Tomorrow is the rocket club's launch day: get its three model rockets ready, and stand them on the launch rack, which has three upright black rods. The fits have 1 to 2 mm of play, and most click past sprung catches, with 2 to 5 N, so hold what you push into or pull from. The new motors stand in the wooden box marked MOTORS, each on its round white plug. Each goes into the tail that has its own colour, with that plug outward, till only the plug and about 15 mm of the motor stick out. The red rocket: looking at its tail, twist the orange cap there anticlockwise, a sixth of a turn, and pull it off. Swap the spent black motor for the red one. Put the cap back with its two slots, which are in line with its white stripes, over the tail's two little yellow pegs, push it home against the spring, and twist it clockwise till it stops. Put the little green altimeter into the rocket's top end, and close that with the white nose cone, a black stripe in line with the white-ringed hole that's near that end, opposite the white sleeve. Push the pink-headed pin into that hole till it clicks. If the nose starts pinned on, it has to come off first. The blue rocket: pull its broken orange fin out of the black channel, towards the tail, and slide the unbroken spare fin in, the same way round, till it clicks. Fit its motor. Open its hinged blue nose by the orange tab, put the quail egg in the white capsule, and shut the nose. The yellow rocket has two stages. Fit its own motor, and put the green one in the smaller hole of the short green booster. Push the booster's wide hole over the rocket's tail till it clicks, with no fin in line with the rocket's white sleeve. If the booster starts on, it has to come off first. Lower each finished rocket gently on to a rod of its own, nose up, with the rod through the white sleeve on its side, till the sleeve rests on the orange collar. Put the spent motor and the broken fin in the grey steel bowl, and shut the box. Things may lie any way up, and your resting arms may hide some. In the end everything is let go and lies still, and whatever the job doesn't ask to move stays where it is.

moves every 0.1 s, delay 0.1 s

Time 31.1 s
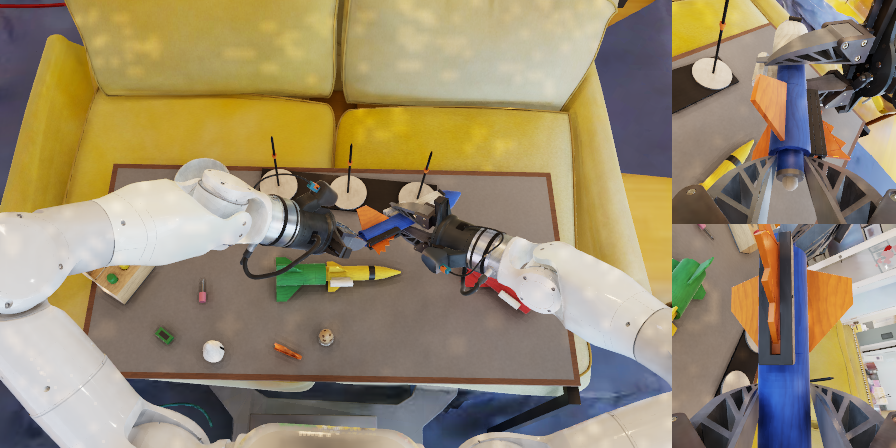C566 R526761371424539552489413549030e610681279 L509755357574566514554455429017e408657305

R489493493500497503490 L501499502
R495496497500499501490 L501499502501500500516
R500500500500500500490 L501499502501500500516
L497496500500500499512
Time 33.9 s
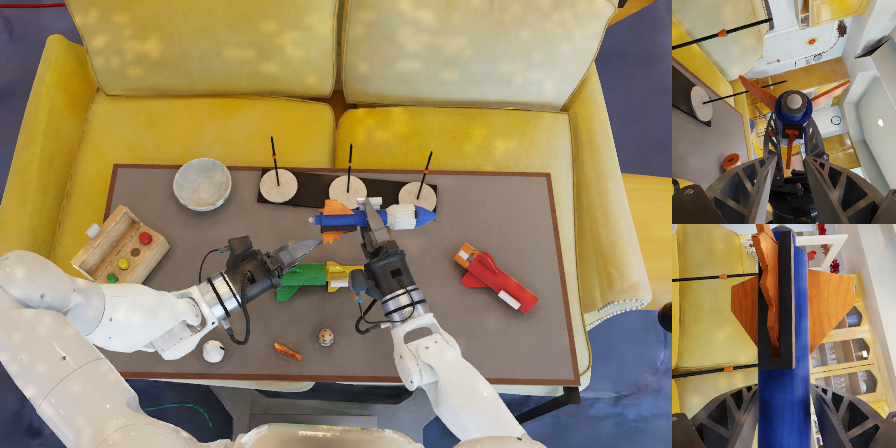C566 R512764377463486592513401491030e583753247 L490765360584498554513404476019e396695308

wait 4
L502500501501499500500
L504500502501498500500
L508500502500498500500
L509499501500498500500
L509500501
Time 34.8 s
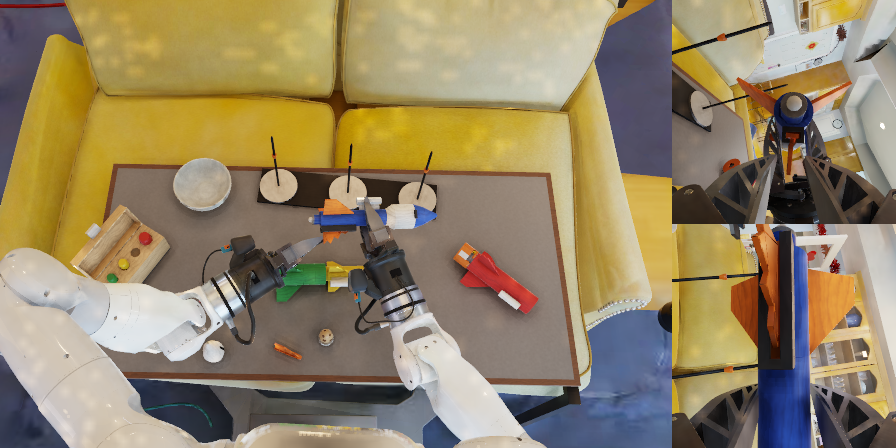C566 R512764377463486592513401491030e583754247 L491765361583498556514404475019e397696309

L507501501500499500500
L506501502
L506501502
L506501502
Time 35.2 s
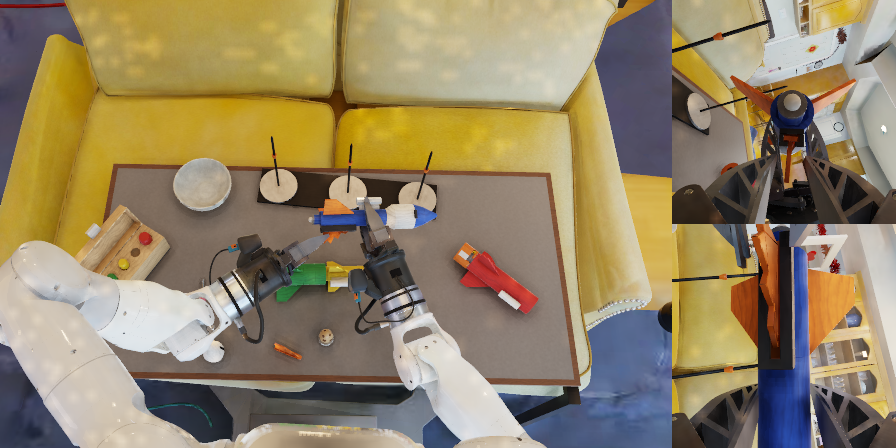C566 R512764377463486592513401491030e583754247 L495765362582498558515404475019e400696312

L503501501500500500481
L501501500500500500481
L500501500500500500494
hold
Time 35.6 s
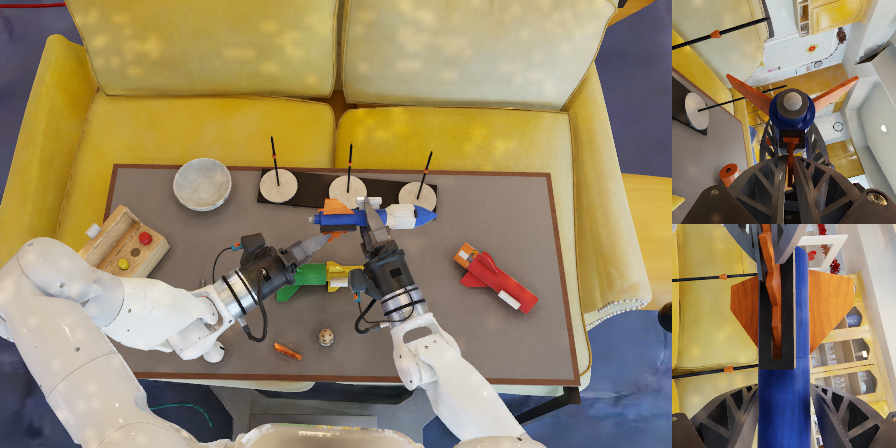C566 R512764377463486592513401491030e583754247 L496765363582497558515404475002e401695313

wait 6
L497500499
L493499499
L490499498
L488499499e488500489
L486498499e487499487
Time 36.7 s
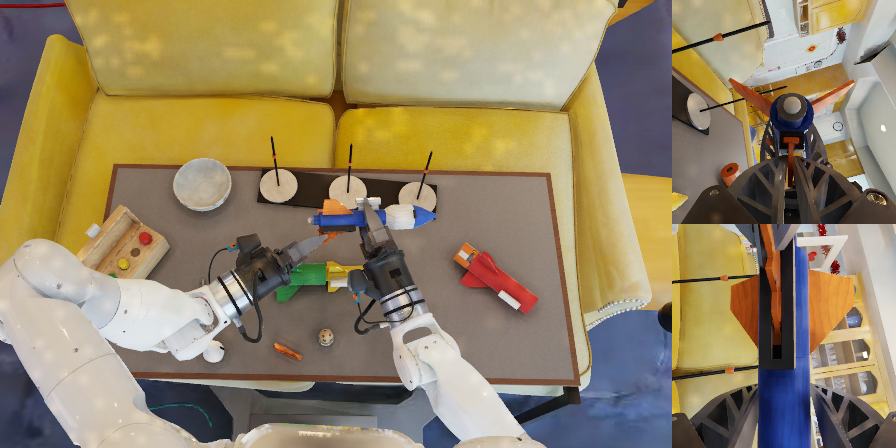C566 R512764377463486592513401491030e583754247 L493765362582497557515404475002e400695312

L484498498
L483498498
L483498498
L483498498
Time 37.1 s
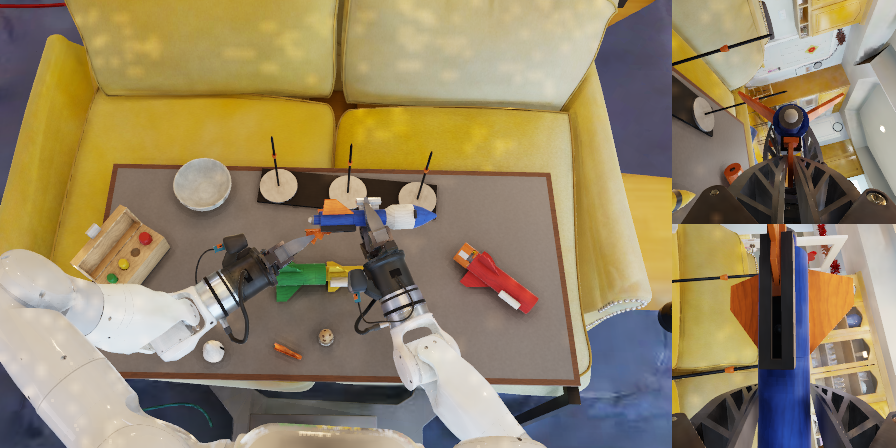C566 R512764377463486592513401491030e583754247 L487764362582497558514404475002e396694308

L483498498
L482498498
L482498498
L482498500496497499498
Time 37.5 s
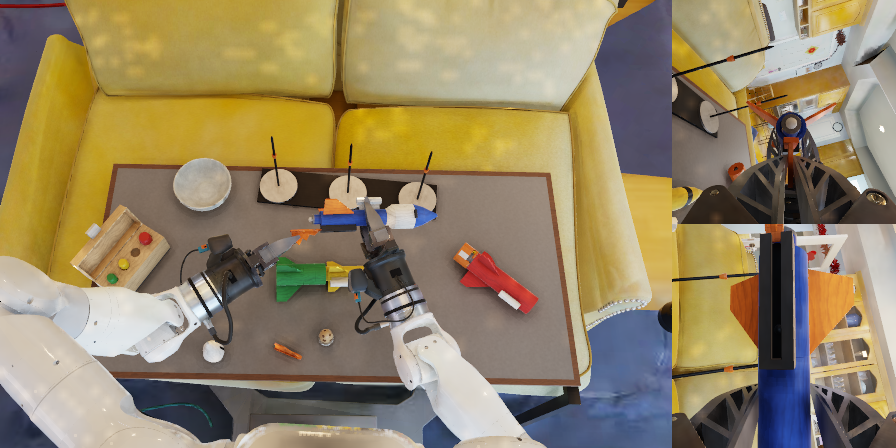C566 R512764377463486592513401490030e583754247 L481763361582498558515404475002e393692304

L482497501493494498498
L474498505487490497498
L467499509482488495498
L461499513479485494498e473491447
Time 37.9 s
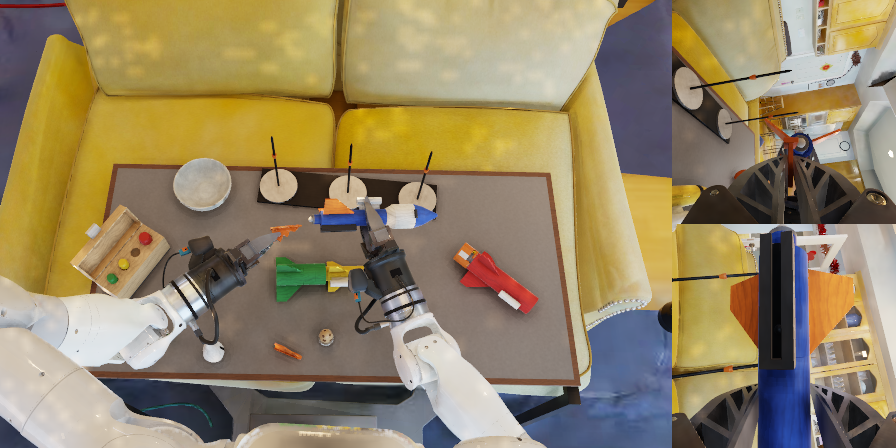C566 R512764377463486592513401490030e583754247 L471764363575505566514401491002e387689296

L459501517477484494498e472498436
L462499519480485494498
L466499520482486494498
L470502518483487495498e491511463
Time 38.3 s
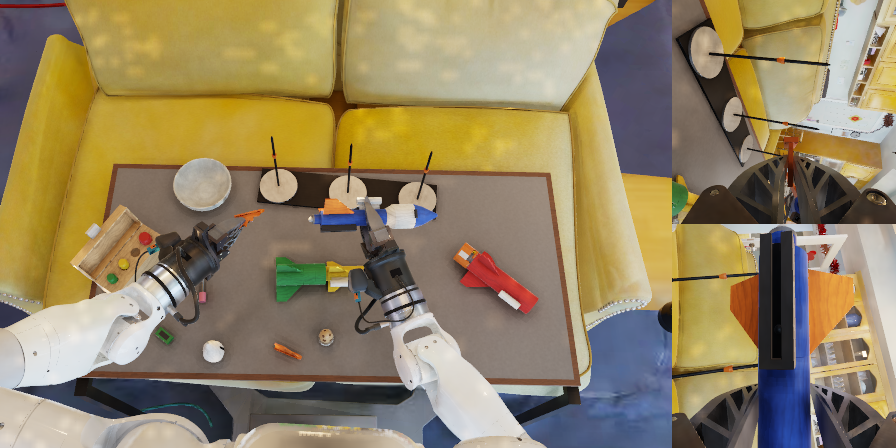C566 R512764377463486592513401490030e583754247 L454766371560525576506404527002e378687277

L474503517485489496498e491532454
L476503518486489495498
L477505520487489495498
L468506526485487495498e513574472
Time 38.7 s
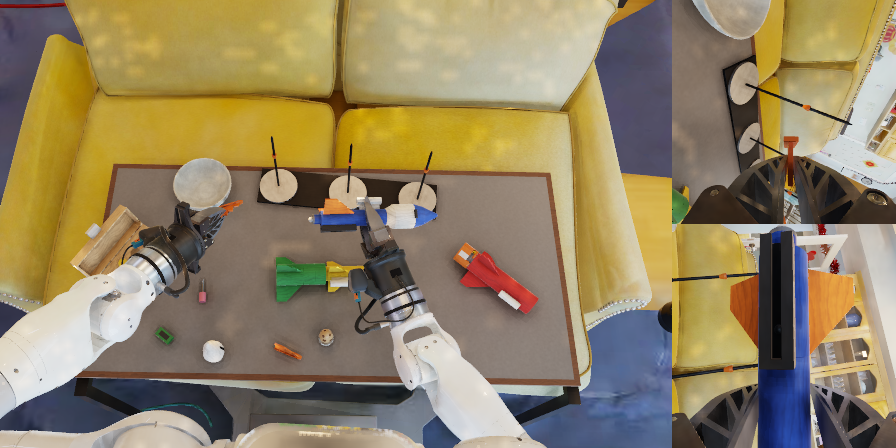C566 R512764377463486592513401490030e583754247 L444770378549542577497413550002e376700262

L470507529484486494498e518570493
L473515533482485494498
L474522537481485494498
L480533539480485494498e529544549
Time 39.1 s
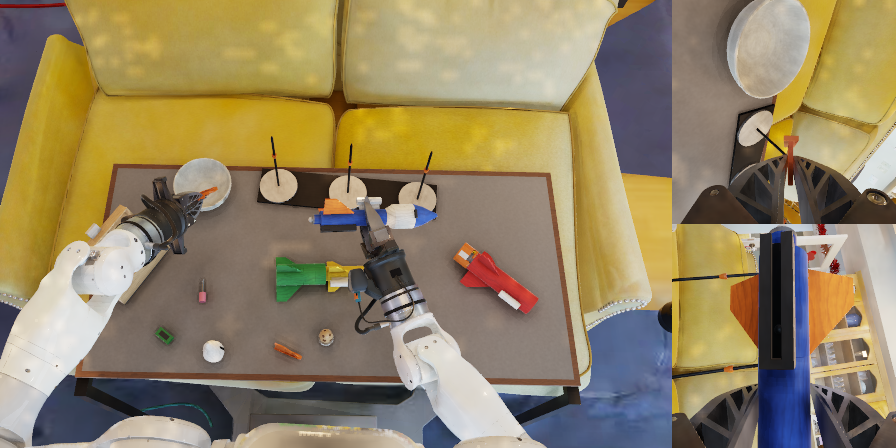C566 R512764377463486592513401491030e583754247 L431777389536560571479431569002e382724262

L485542540481486495498e537543556
L497540535486489495498
L500536530489492497498
L503532518493496499498
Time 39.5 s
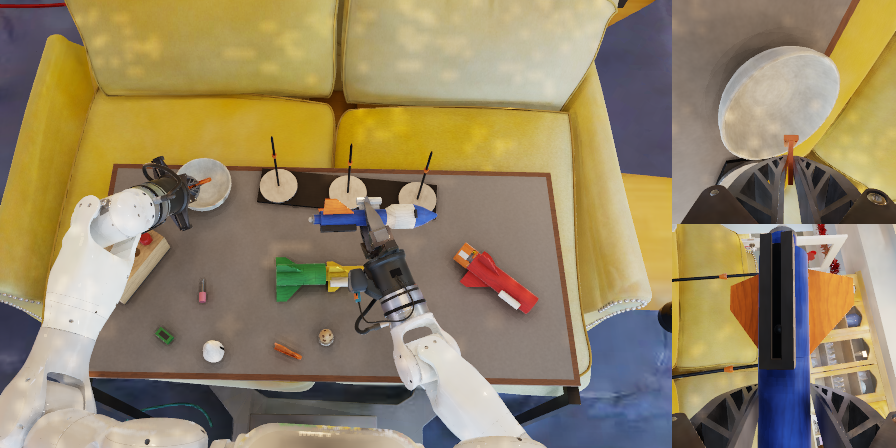C566 R512764377463486592513401491030e583754247 L427794404528575560462451579002e395738280

L502526510497498499498e525518514
L501520504e521519504
L501514502
L499507502
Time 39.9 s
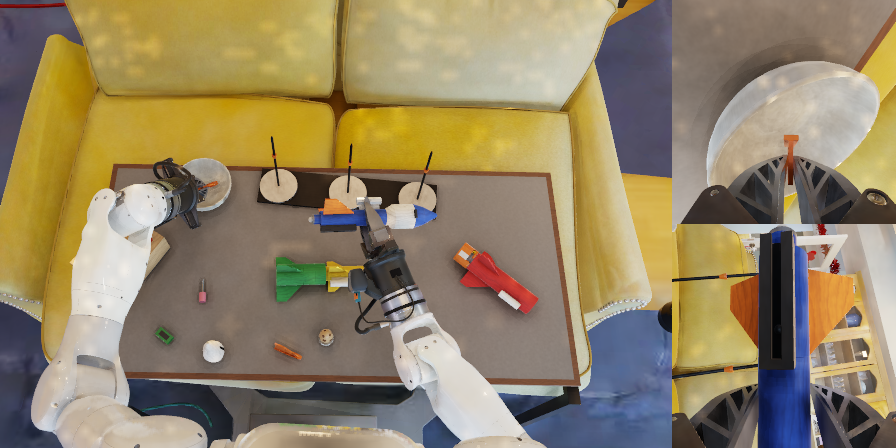C566 R512764377463486592513401491030e583754247 L428804407527578557460455580002e403743286

L501502501
L502499501
L502498502
L501499501
L501499501
L501499501
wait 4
L500499501500500500514
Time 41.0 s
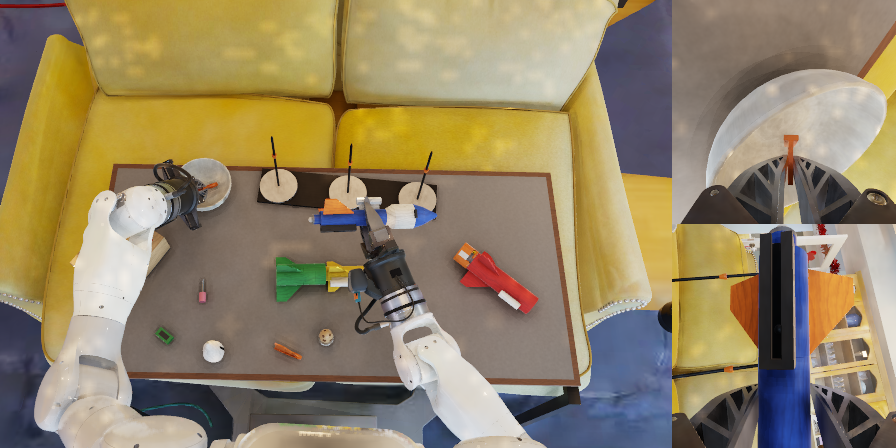C566 R512764377463486592513401491030e583754247 L428805407527577557460455580002e404744286

L500499501500500500513
L500499500500500500509
hold
hold
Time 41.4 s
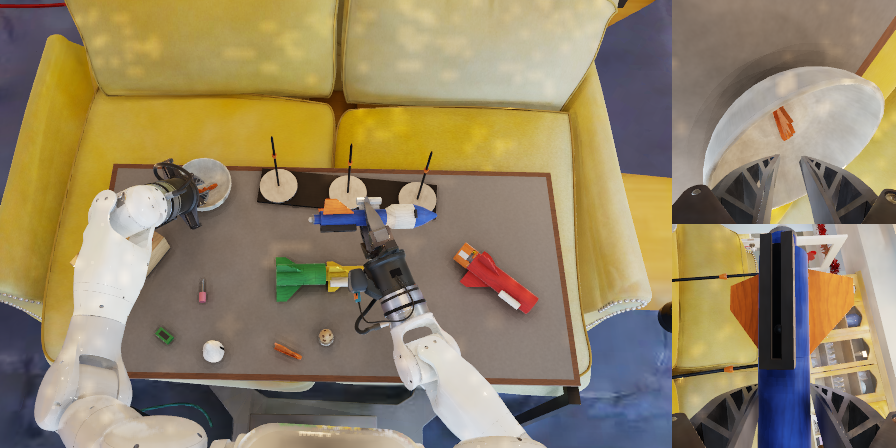C566 R512764377463486592513401491030e583754247 L428805408527577558460455580014e404744286

hold
L499496498
L498490497
L497480496
L497474494
